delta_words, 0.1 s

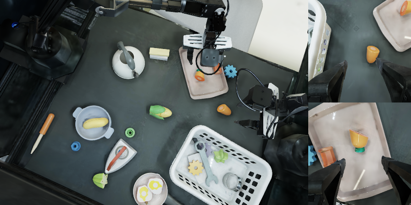R 172 693 278, 0 94 -35, -100 3 8, 57. L 273 638 84, -53 85 6, 27 9 96, 48. Camera 756, 1 98 18, 100 -1 0

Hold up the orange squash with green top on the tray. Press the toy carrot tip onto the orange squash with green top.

R right 0 tipaway 0 close 1 L right 18 down 36 away 22 tipnear 8 cw 9 tipright 3 close 1
